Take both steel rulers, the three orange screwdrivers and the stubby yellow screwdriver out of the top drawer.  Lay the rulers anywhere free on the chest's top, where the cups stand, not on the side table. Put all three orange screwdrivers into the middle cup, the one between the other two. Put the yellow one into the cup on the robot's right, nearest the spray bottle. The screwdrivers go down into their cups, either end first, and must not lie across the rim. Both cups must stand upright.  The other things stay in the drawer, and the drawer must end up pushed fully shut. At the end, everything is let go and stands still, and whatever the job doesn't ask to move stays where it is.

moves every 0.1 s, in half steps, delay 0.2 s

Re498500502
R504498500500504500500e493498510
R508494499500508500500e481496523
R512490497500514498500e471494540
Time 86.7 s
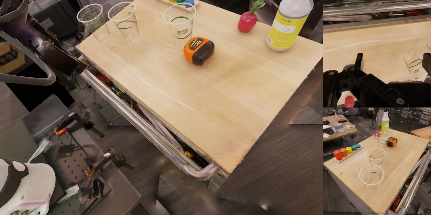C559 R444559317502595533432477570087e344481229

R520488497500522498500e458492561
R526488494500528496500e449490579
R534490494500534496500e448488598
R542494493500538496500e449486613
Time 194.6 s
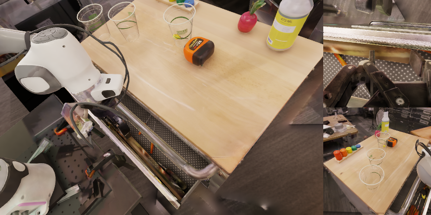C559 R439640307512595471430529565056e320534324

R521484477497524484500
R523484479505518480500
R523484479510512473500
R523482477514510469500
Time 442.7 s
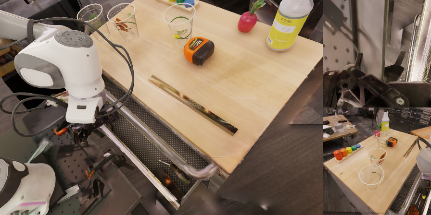C559 R417639302471590469563543565087e332519329

R498508498496502504500
R498508498
R498510500
R498510500
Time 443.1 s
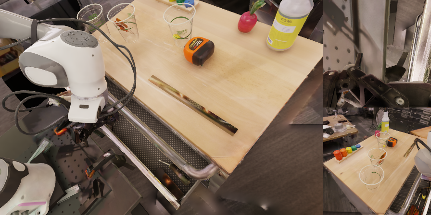C559 R417639302469589467562545564087e333519330

R500510500
R500508500
R502508502
R502508502
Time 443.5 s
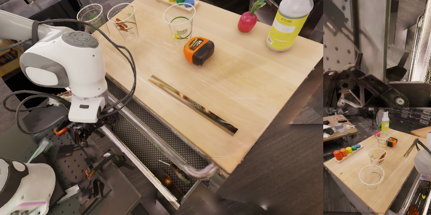C559 R417640302469589466562546563087e333519330

R500508502
R502506502
R502504504
R502504504
R502504504
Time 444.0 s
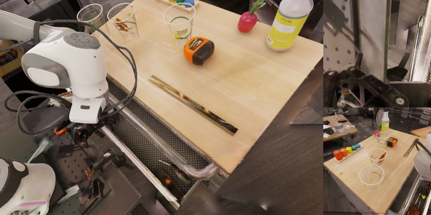C559 R417640302468589466562546563087e334520331

R502504504
R502504504
R502504504
R502504504
R502504504
R502504504
R502504504504500500500
R502504504
R500506502506500498500
R500506502508500495500
R500506502508500495500
R500506502508500495500
R500504500506498496500
R500504500506498496500
R500504500506498496500
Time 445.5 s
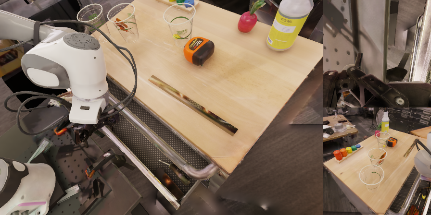C559 R417640302468589467563546563087e334520331

R500504500506498496500
R500504500506498496500
R500504500506498496500
R500504500506498496500
R500504500506496496500
R500504500506496496500
R500504500506496496500
R500504500506496496500
R500504500506496496500
R504504496506496496500
R506504494506496496500
R509504491506496496500
R511504489506496496500
R515504485506496496500
R517504483506496496500
R519504481506496496500
R521502479506498496500
R523502477506498496500
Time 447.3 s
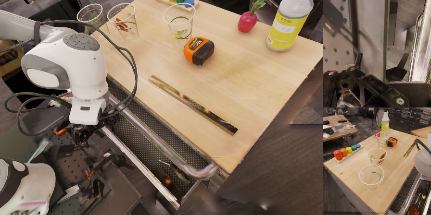C559 R417640302468589468563545563087e334520331

R521502479506496496500
R513502485506496496500
R509504489506494496500
R506504494506494496500
